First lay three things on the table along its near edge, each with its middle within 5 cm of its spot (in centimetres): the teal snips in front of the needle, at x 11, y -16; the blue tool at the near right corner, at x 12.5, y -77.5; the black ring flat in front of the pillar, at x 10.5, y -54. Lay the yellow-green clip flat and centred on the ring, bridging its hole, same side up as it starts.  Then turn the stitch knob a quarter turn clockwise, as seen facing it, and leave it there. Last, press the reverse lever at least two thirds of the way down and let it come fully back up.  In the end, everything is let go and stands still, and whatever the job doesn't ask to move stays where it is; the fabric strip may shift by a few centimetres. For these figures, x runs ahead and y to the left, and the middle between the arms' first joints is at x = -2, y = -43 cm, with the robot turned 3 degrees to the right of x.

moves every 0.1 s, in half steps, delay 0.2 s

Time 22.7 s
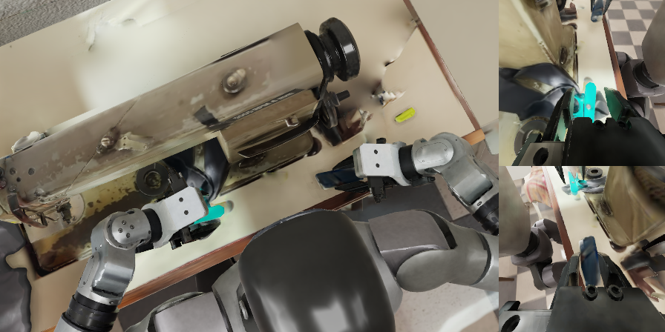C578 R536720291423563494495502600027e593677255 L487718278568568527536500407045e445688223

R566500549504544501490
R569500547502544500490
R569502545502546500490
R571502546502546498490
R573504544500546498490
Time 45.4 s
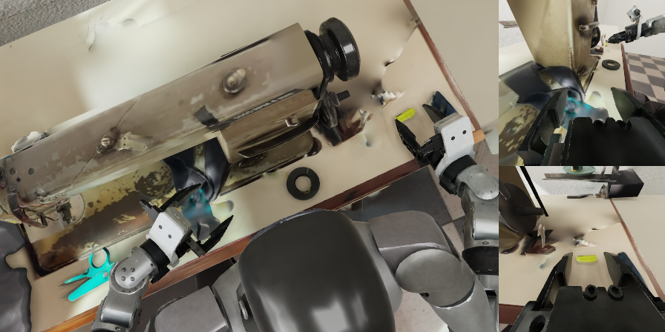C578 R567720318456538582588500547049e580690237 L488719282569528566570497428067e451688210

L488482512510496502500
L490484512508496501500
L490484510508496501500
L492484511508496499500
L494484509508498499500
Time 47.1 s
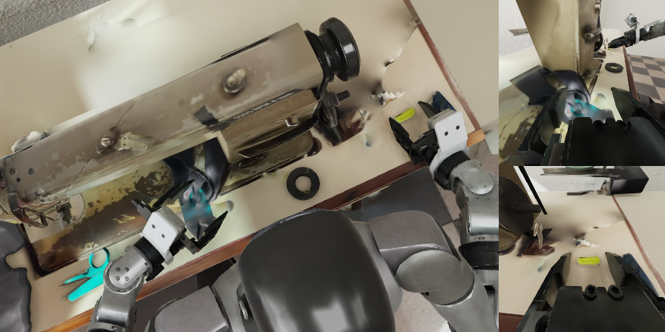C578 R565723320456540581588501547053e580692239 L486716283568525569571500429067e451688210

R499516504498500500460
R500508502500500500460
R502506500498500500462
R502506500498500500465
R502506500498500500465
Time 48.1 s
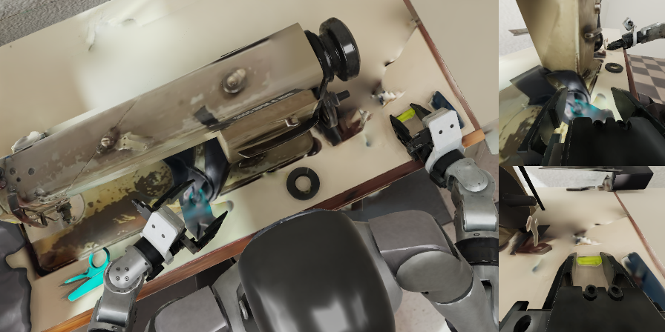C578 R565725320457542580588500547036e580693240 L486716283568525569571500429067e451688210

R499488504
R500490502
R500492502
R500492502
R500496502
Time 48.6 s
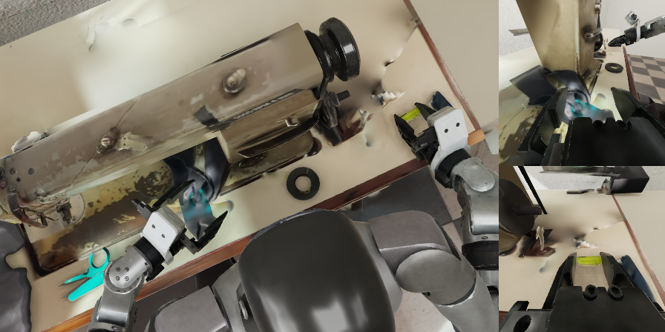C578 R565721320457542580588500547036e581690239 L486716283568525569571500429067e451688210

hold
hold
hold
hold
R482496476500484500490
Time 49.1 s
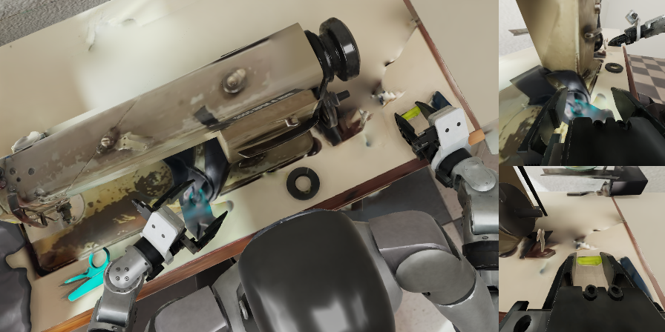C578 R565720320457541580588500547036e581690238 L486716283568525569571500429067e451688210

R466492453498468500490
R452492440498456500490
R444492441500454500490
R439496444500454498490
R435498445500454498490
R428502450500452498490
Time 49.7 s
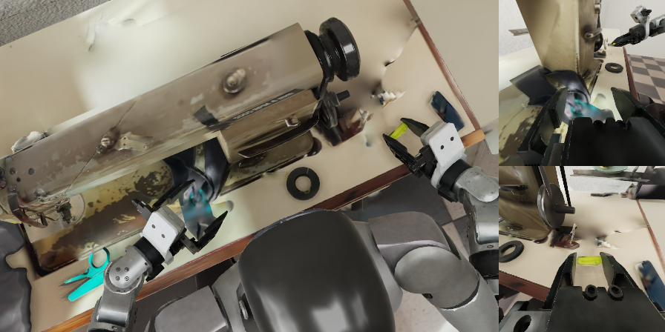C578 R559718311441541569576501564036e582686236 L486716283568525569571500429067e451688210

R424504451500454500490
R449506468498470500490
R447506470498470500490
R437508466500464500490
R447508470498470500490
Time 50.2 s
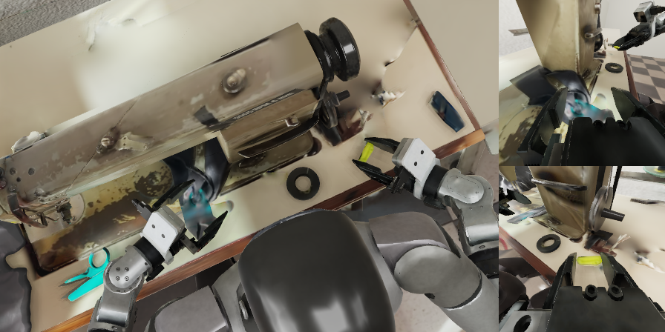C578 R544718301422541546551500586036e584685237 L486716283568525569571500429067e451688210

R449508470498472500490
R447508470498472500490
R445510469498472500490
R466508477498482498490
R471508480498484498490
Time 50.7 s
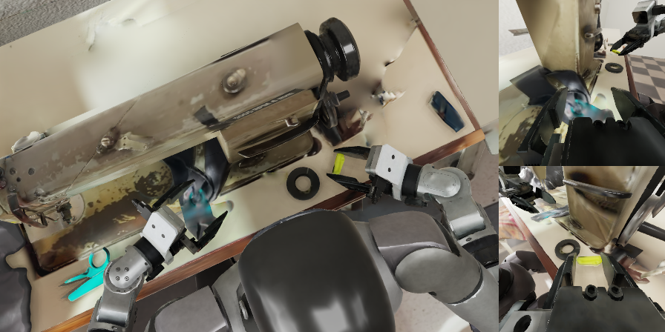C578 R532718296413540528530499595036e585687241 L486716283568525569571500429067e451688210

R473508483498484500490
R471508482498484500490
R477508483496486499490
R480506486498490498490
R482506488498490500490
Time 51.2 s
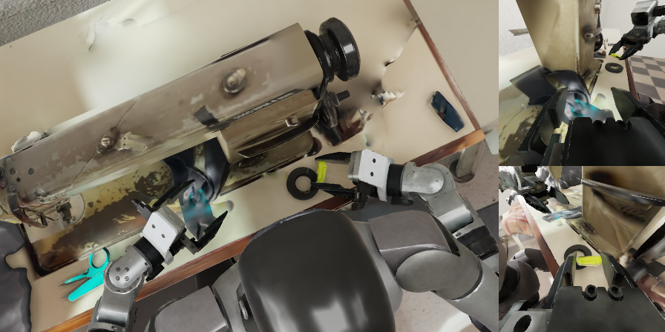C578 R526719293410540518519499598036e585688244 L486716283568525569571500429067e451688210

R484506489498492500490
R484506489498492500490
R486506489498492498490
R485504491500492498490
R491504492
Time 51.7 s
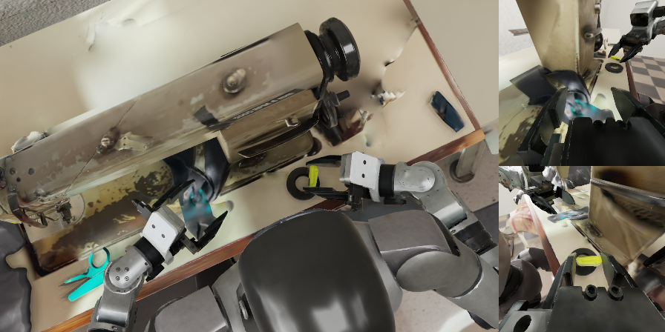C578 R523719291409541512514500599036e585690246 L486716283568525569571500429067e451688210

R495504495
R497504495
R497504495
R497504495
R496502497
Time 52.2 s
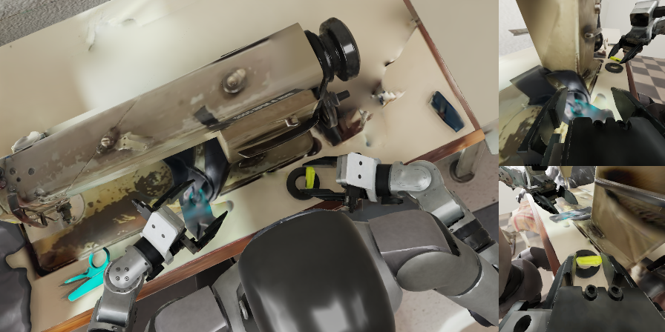C578 R522719290409541511511499599036e585690246 L486716283568525569571500429067e451688210

hold
hold
hold
hold
R496504499
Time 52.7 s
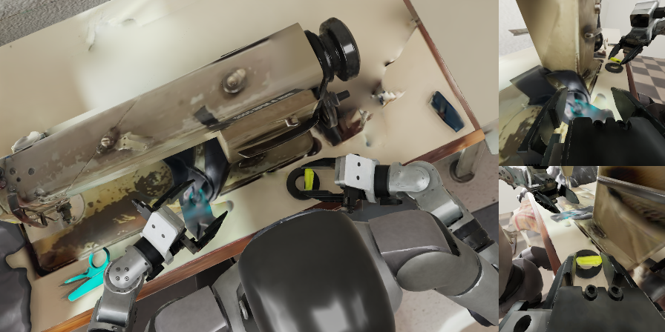C578 R521720290409541510510500599036e585690246 L486716283568525569571500429067e451688210

R493508497
R491510496
R494510497
R498510500
R500512500
R500512500
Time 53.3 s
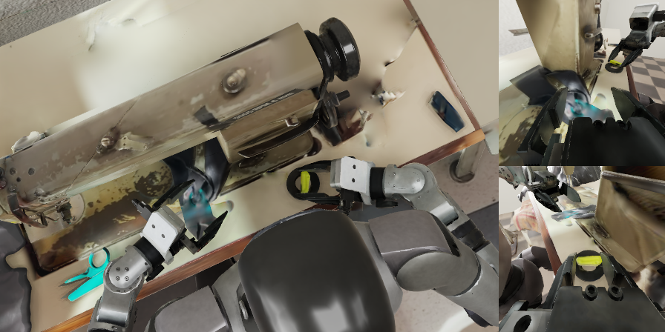C578 R520721289409541509510500600036e584691246 L486716283568525569571500429067e451688210

R500508500
hold
hold
hold
hold
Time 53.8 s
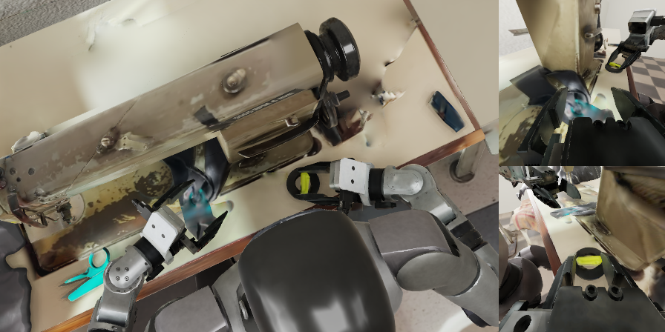C578 R520723289409542509510500600036e584692246 L486716283568525569571500429067e451688210

R500500502
R499500504
hold
hold
R500502500498500500515
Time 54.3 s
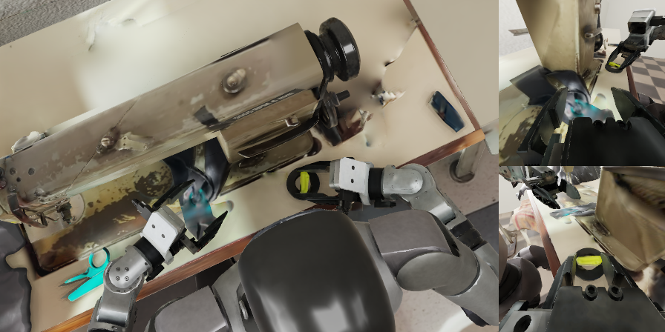C578 R520723289409541509510500600036e584692247 L486716283568525569571500429067e451688210

R500502500498500500515
R500502500498500500512
hold
hold
hold
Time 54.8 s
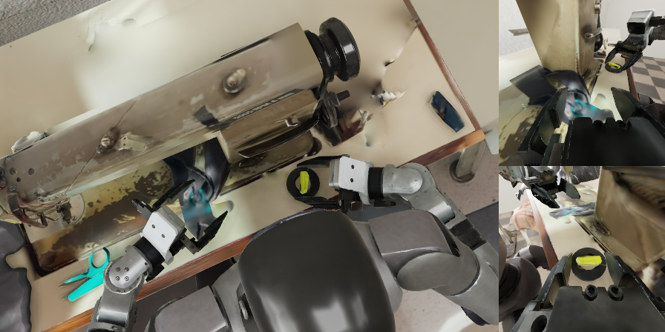C578 R520723289409541509510500600050e584692247 L486716283568525569571500429067e451688210

hold
R502490498
R502480498
R506470501502500500500
R510468502506502499500
R511468504515502497500
R509468508524500492500
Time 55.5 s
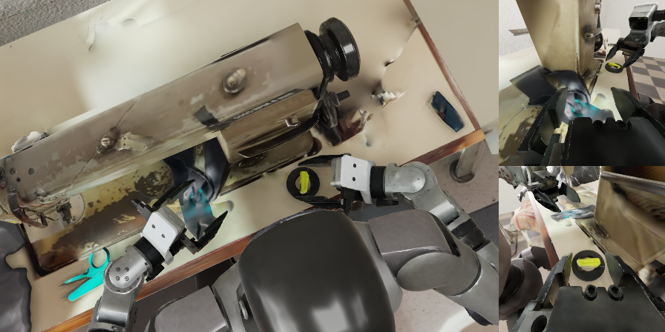C578 R521720289410542509510500600050e585691247 L486716283568525569571500429067e451688210

R506468511535500488500
R504470513541498485500
R502470513544498484496
R501470514546496484500
R501470514545496486495
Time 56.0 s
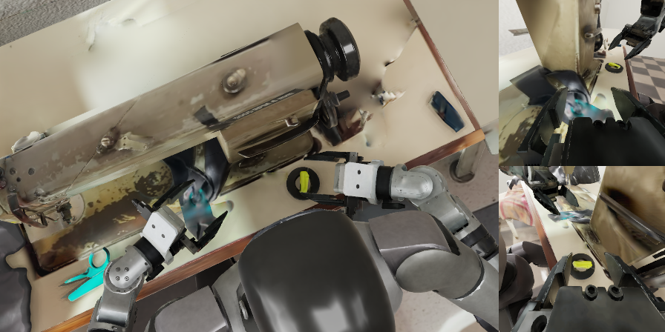C578 R522714291412545517509480598049e586687244 L486716283568525569571500429067e451688210

R501472514545494486500
R502472513547494488500
R502472513547494488500
R502472513547492490500
R500472512546492492500
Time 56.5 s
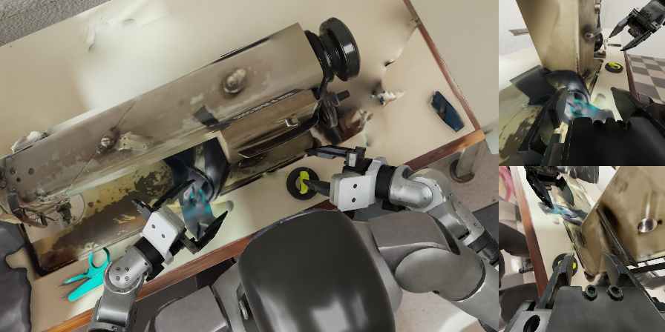C578 R522708294416545530503450586044e587685243 L486716283568525569571500429067e451688210

R500476512546492492495
R500478512544492492495
R502480513544492492500
R500478512544492494500
R500478512546492494500
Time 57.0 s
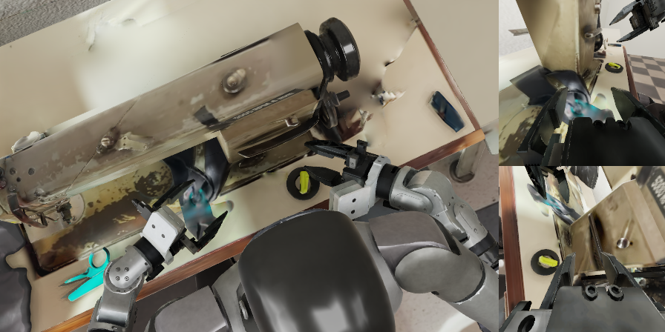C578 R522703297416538539495424565039e586685241 L486716283568525569571500429067e451688210

R498480512546490492500
R498482510544490492495
R498482510544490492495
R498482510543490490500
R498482510543490490500
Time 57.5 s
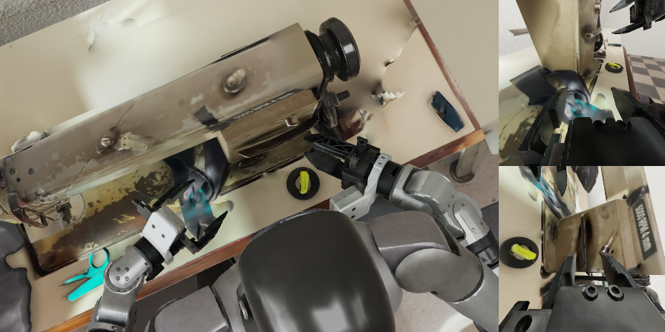C578 R521698300415528544489408536036e586686242 L486716283568525569571500429067e451688210

R498482510543490488500e490520508
R498484510543490488500e490522510
R498484510541490485500
R498486510540490483500
R499492506527494489500
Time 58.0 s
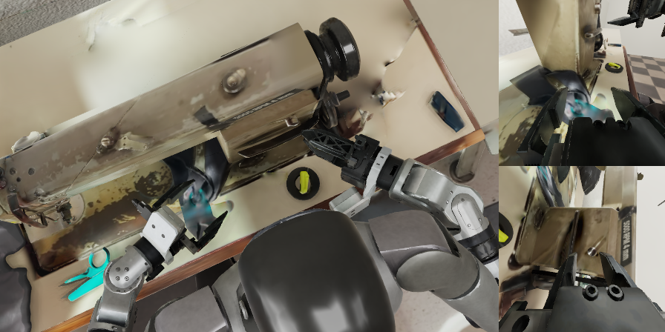C578 R520693302413519545480402504035e584690244 L486716283568525569571500429067e451688210

R500498502513498494500
hold
hold
hold
hold
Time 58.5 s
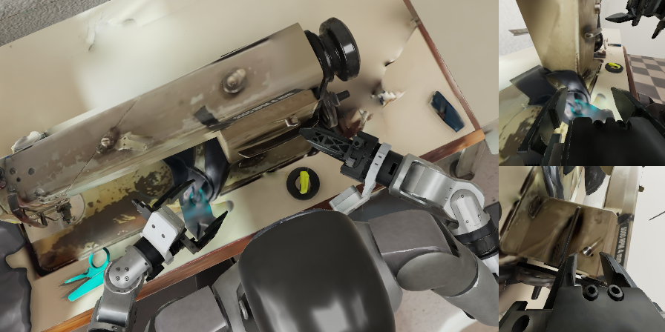C578 R520692303412518545475404490035e584691247 L486716283568525569571500429067e451688210

R493502507
R486504512
R481506517
R485508517
R488508518496502499494
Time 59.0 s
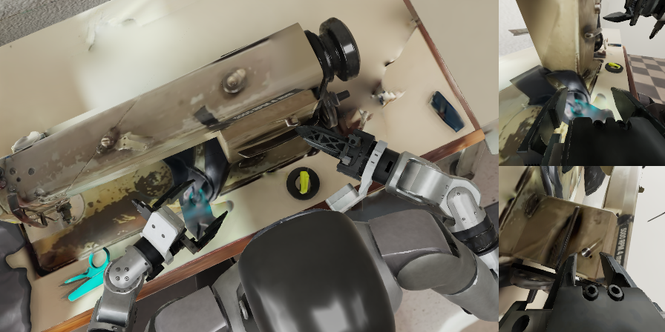C578 R518692304412517544475404488035e584693248 L486716283568525569571500429067e451688210

R493506517496502499494
R496506511
R499504504498500498471
R500504502498500498471e494508501
R500502502500500500484e492508501
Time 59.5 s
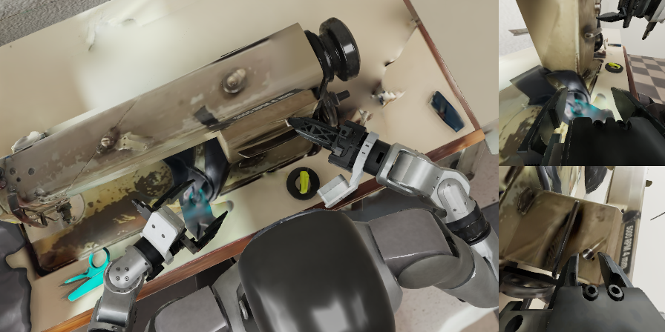C578 R516692307412517545475404489029e582695252 L486716283568525569571500429067e451688210

R500504502498500500484
R500504502498500500484
R500504502492506513490
R500504502485510528490
R498502502481514539490
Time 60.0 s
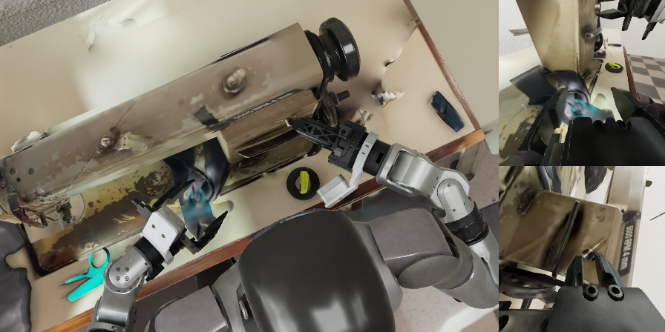C578 R516692307412517545475404489017e582696252 L486716283568525569571500429067e451688210

R498502502481512539490
R498504502479512539490
R498504502479510539490
R498502502476510540490
R498502500474508540490
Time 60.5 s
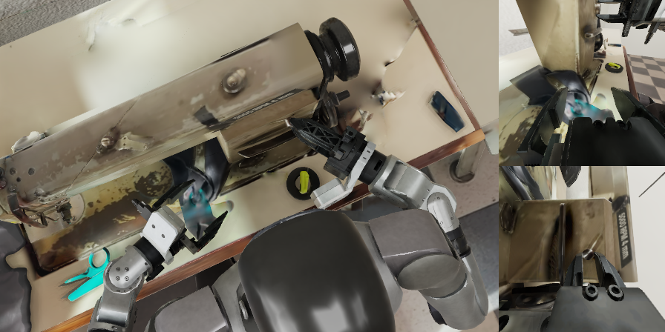C578 R516693307414501551500400502017e575699245 L486716283568525569571500429067e451688210

R496502499472508542490
R496502499472506542490
R496502499474504542490
R496502499474502542490
R498502502474502542490
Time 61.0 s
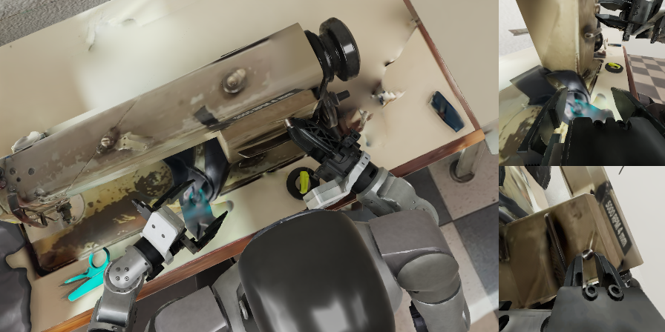C578 R515693307421484559533407518017e569700239 L486716283568525569571500429067e451688210

R498502500472500542490
R498502500474500544490
R496502499474500544490
R496502501474498544490
R496502501475496544490
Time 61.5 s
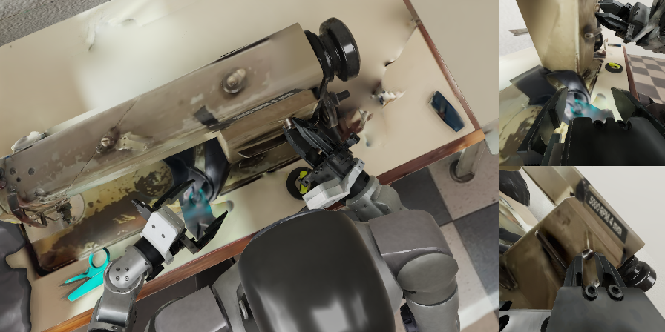C578 R515693307427472563556423531018e565701238 L486716283568525569571500429067e451688210

R498502502477496545490
R498502500477496545490
R498502500477494547490
R498502502484496532490e491506506 Le500498500
R498502502491498517490e503502507 Le500498500
